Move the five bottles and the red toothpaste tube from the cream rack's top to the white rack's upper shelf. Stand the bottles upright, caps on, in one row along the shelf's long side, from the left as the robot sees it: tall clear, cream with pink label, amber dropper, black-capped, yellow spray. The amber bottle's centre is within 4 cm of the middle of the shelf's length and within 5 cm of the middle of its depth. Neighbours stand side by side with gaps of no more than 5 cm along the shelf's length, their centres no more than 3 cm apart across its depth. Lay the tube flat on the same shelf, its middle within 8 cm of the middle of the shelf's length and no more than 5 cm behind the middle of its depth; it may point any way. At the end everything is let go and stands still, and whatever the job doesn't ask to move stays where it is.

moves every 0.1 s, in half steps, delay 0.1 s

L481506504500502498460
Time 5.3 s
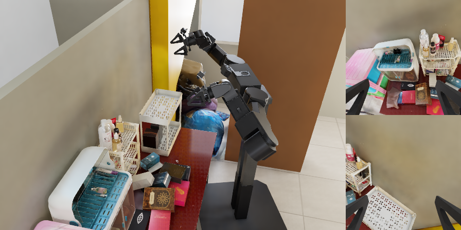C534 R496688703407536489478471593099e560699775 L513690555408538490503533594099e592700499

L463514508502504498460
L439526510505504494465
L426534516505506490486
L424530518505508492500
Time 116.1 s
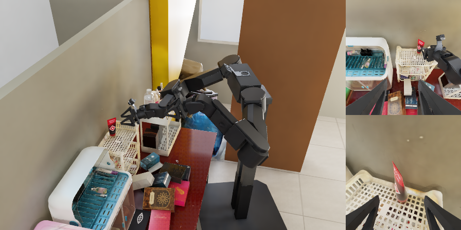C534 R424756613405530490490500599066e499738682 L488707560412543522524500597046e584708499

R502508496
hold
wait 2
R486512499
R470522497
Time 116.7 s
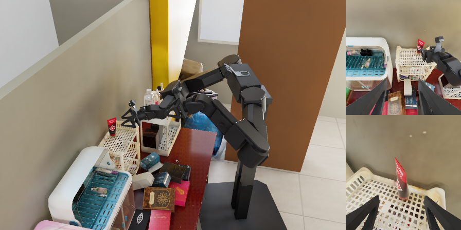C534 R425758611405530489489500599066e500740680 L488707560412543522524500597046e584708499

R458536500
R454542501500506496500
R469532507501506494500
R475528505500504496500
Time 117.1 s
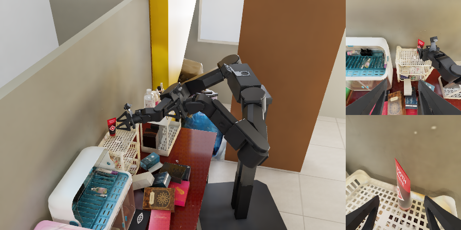C534 R417763610405529490489499599066e501741676 L488707560412543522524500597046e584708499

R472524503
R474530503498504496500
R481524504498504496500
R486518503
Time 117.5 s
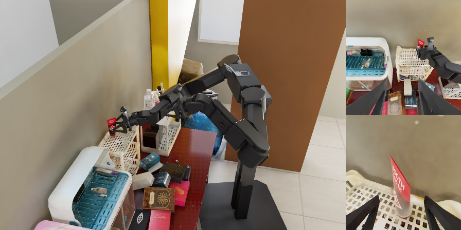C534 R412766610405529490490499599066e501741673 L488707560412543522524500597046e584708499

R488516501
R488514501
R488512499
R488510499
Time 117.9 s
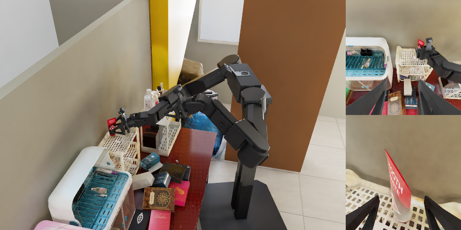C534 R410769610405529491490499599066e502741670 L488707560412543522524500597046e584708499

R488508499
R490502499
R494498501
R496492500
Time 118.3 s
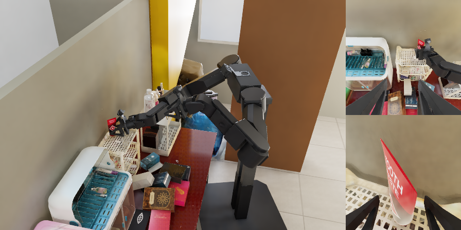C534 R408772610405530491490498600066e502741668 L488707560412543522524500597046e584708499

R498490498e496484500
R498490498
R496484500
R492480501
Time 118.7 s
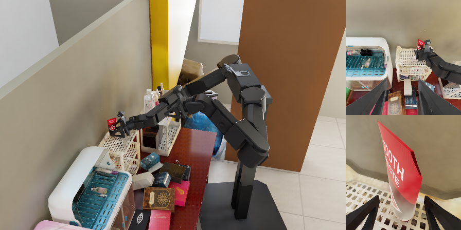C534 R409774610406532491490500600066e502741668 L488707560412543522524500597046e584708499

R494486501
R498494502
hold
hold
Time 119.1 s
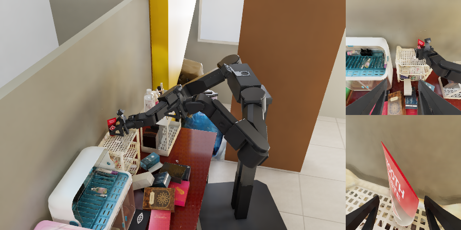C534 R408771610405530491490500600066e502740668 L488707560412543522524500597046e584708499

hold
hold
hold
R500500500500500500460
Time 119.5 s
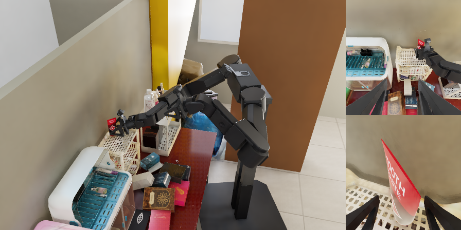C534 R408772610405531491490500600066e502739668 L488707560412543522524500597046e584708499

R500500500500500498460
R500500500500500498466
R500498500500500500486
R500500500500500500487
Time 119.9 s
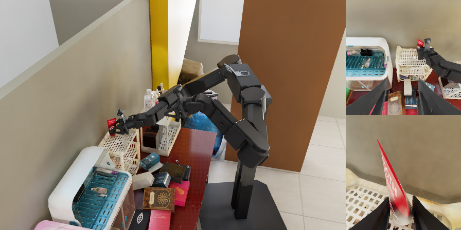C534 R408772610405531491490500600031e502739668 L488707560412543522524500597046e584708499

R500500500500500500488
R500500500500500500488
R500488500
R500474500
R508454503502496498490
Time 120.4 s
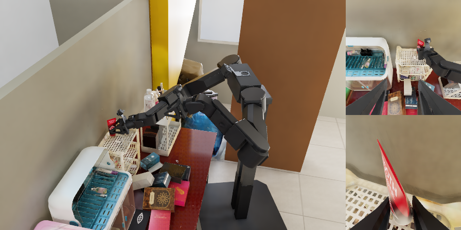C534 R408772610406532492491500600031e502739668 L488707560412543522524500597046e584708499

R515442512504494498490
R529440531508490497490
R544448537511488495490
R549452531508486497490
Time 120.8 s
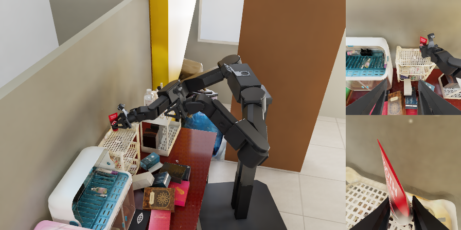C534 R412765613408539491489497599031e499735675 L488707560412543522524500597046e584708499

R556460524511484493490
R562464525513482491490
R561464534513484491490
R541470530508490497490
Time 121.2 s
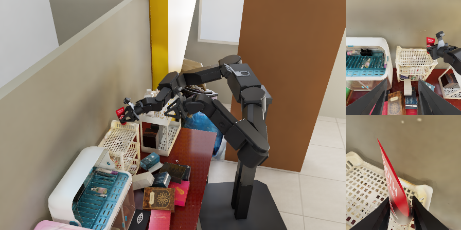C534 R424759621414549487479490597031e497728691 L488707560412543522524500597046e584708499

R541476528509488495490
R555488532511486487490
R561484547513484487490
R537484534509490493490
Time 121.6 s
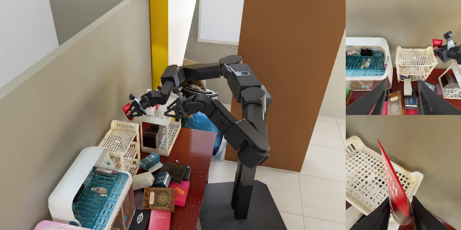C534 R434757627419557485471484594031e497721702 L488707560412543522524500597046e584708499

R539492530509488491490
R553504534514486485490
R560500544516486486490
R552498556516486486490
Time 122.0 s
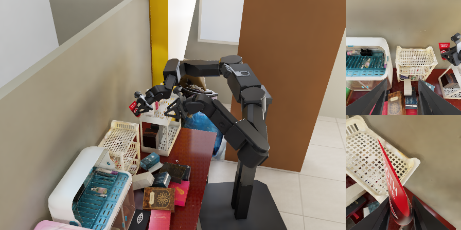C534 R443757634427566484462479590031e498715711 L488707560412543522524500597046e584708499

R555502550514484483490
R554506546514486483490
R552508546514486485490
R553508548516486484490
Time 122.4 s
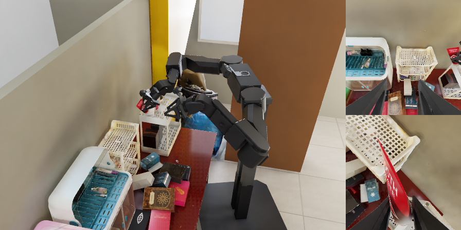C534 R453758643437576485450475583031e502709721 L488707560412543522524500597046e584708499

R547508547514488483490
R545508549514488485490
R549510551516486484490
R545510549514488485490
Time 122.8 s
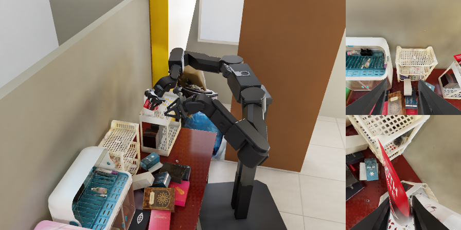C534 R463761652449585489439473574031e505705729 L488707560412543522524500597046e584708499

R543508553514488485490
R549510555516486482490
R541508555514490483490
R537510554514490485490
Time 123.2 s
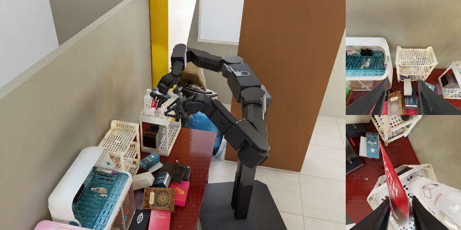C534 R472764662461592494429474565031e510702737 L488707560412543522524500597046e584708499

R540514558516488484490e529466531
R538514558514490483490e529464529
R530512563516490486490
R534518564514488483490
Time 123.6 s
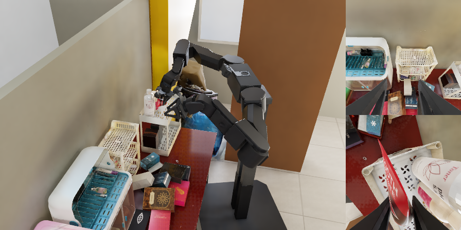C534 R479767672473596502420477555031e515697743 L488707560412543522524500597046e584708499

R533524570514490483490
R527522571514492483490e529478527
R523522569514490483490e524476521
R514522574516492486490
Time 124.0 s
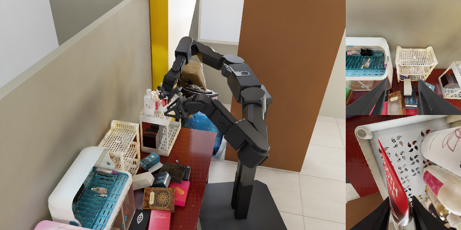C534 R487772684485599509412483543031e520695748 L488707560412543522524500597046e584708499

R504518555509500491490
R502522557511500493490
R506526561511492489490
R506534573513496487490
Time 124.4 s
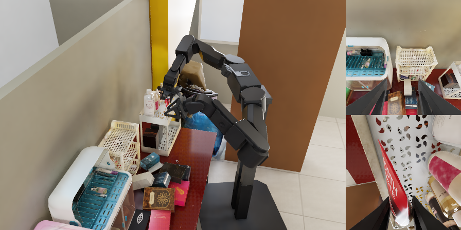C534 R490776694493599516407488535031e523694751 L488707560412543522524500597046e584708499

R500526562511502493490
R499526546509500495490
R502530540507498495490
R502530542507500493490e510526515
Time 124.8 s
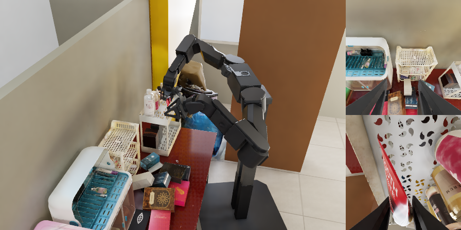C534 R491780704498598522405491531031e525695753 L488707560412543522524500597046e584708499

R504530539507500493490e510528517
R503528528
R500518522502502498490
R502516522504500498490
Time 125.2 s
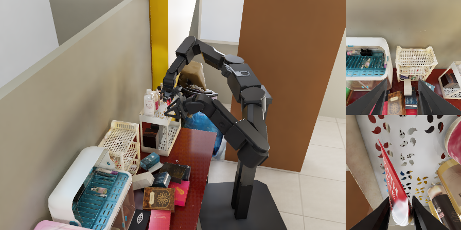C534 R491784709501597525405493529031e526698755 L488707560412543522524500597046e584708499

R502516520
R504520517502502496490
R504524517
R504526517504502496490
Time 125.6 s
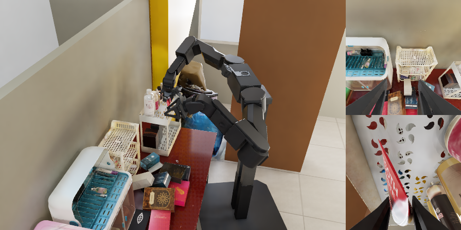C534 R491785710501597526404493528031e526698755 L488707560412543522524500597046e584708499

R505520513
R503514508e502516504
R503510506e502516504
R502510504
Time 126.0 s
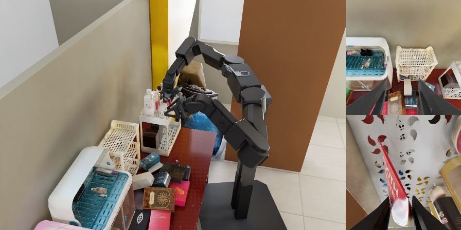C534 R492787711502596528404494528031e526699755 L488707560412543522524500597046e584708499

R499508508
R501508508
R501506506
R502504504
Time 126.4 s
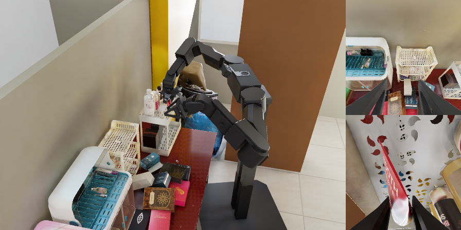C534 R492788712502596528404494528031e526700755 L488707560412543522524500597046e584708499

hold
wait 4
R500506500
R502514500
R504518500
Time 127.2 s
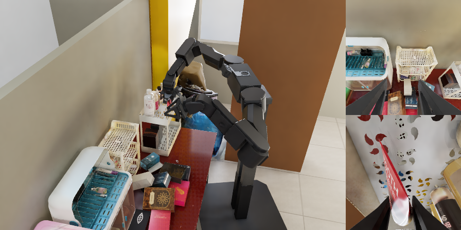C534 R492789712502596528404494529031e526701756 L488707560412543522524500597046e584708499

R504518498
R502518498
R502520498
R502514496
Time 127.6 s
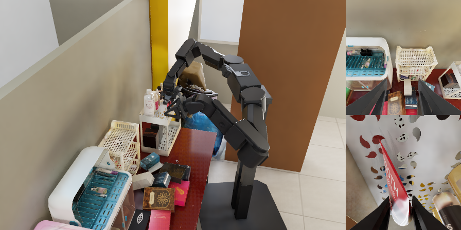C534 R492792713502596528405494529031e526703756 L488707560412543522524500597046e584708499

R502514496
R501514494
R502514496e496516498
R503512494e496516498
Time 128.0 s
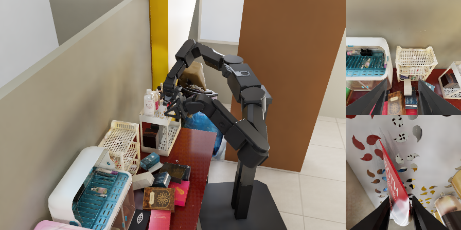C534 R492794713502596528405493530031e525704756 L488707560412543522524500597046e584708499

R503514492
R503510490
R505510492
R505510494
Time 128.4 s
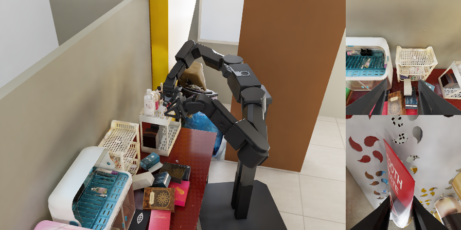C534 R492795713502596528405493530030e525705756 L488707560412543522524500597046e584708499

R505510494
R505510494
R505510494
R505510494
R505508494
R505502494498498496524
R502496496498498496524
R502496496500498498518
R501498492
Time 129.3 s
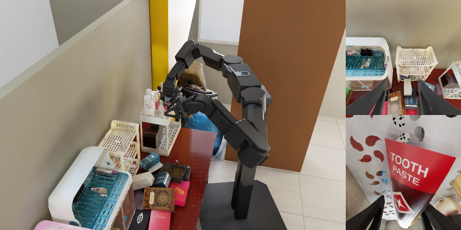C534 R492795713502596528404494529052e525705756 L488707560412543522524500597046e584708499

R501498492
R501498492
R501498492
R501498492
R501498492
R503498494
R503500494
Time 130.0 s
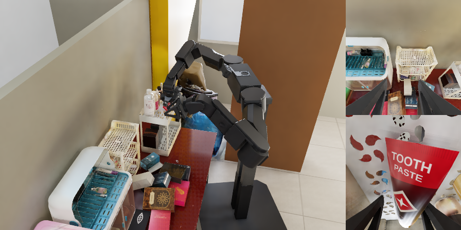C534 R492795713503596528404494529053e525705756 L488707560412543522524500597046e584708499

R500500496
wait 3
R500482498
R500464498
R498430496
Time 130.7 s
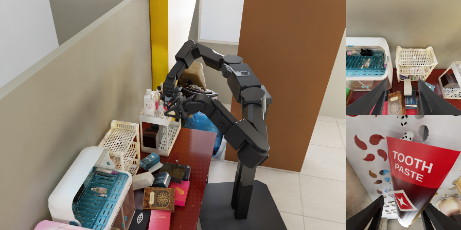C534 R493793713505596529404496529053e526704756 L488707560412543522524500597046e584708499

R500408498
R500394498489504511500
R504394502480510514500
R508408505472514515500e578458546
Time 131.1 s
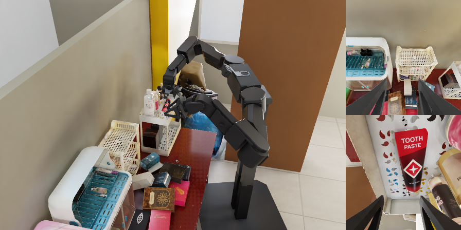C534 R493777711503597525405496530053e531698759 L488707560412543522524500597046e584708499

R506418503468516519500e580466545
R509430507470518519500
R515442506468518519500
R514446503466516519500
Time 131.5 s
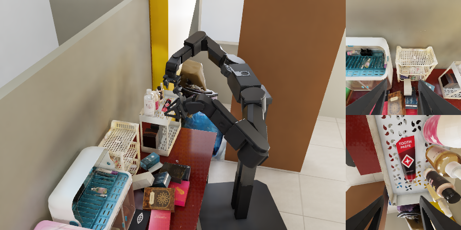C534 R494762710494600504409493541053e545693767 L488707560412543522524500597046e584708499

R508442499466516521500
R508446503466518519500
R510446501466518519500
R510448505466520521500
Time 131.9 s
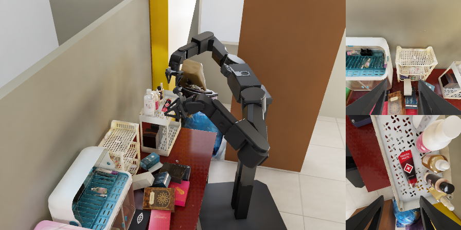C534 R496752709482597481415495553053e559695774 L488707560412543522524500597046e584708499

R510448503466518521500
R512452503468516519500
R510454503472516517500
R510466505481512512500
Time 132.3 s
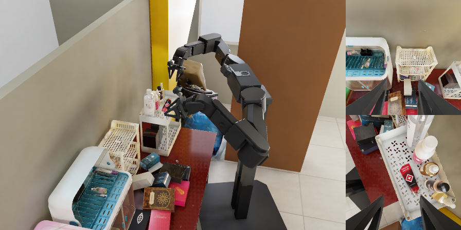C534 R497744708468587462423499563053e571699778 L488707560412543522524500597046e584708499

R508476505489506509500
R504486504493504505500
R502490504495502506500
R501492506
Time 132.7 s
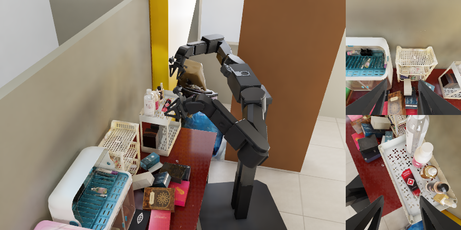C534 R498741708464583457425501566053e576701779 L488707560412543522524500597046e584708499

R501494508
R501494508
R501494508
R501494506
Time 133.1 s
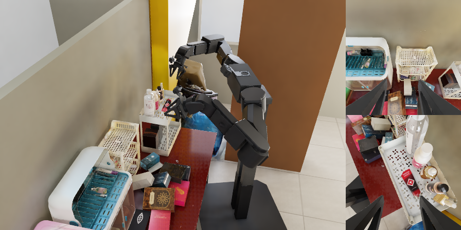C534 R498741708463582457425501566053e576701779 L488707560412543522524500597046e584708499

R500496502
hold
hold
hold
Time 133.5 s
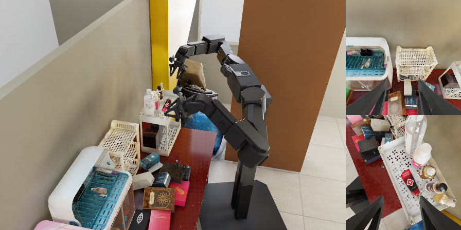C534 R498740709462582457425501566053e577702779 L488707560412543522524500597046e584708499

hold
hold
hold
hold
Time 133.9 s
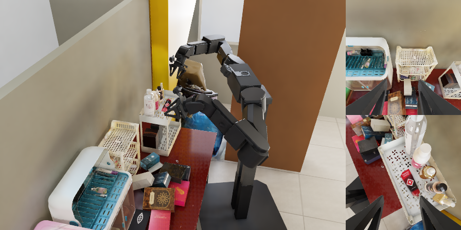C534 R498740709462582457425501566053e577702779 L488707560412543522524500597046e584708499

hold
hold
hold
hold
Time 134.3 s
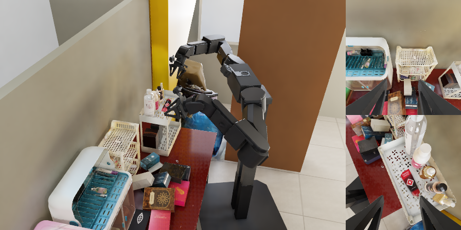C534 R498740709462582457425501566053e577702779 L488707560412543522524500597046e584708499

hold
hold
hold
hold
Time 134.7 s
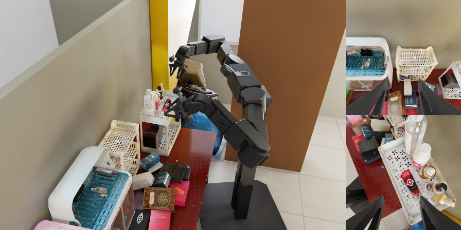C534 R498740709462582457425501566053e577702779 L488707560412543522524500597046e584708499

done
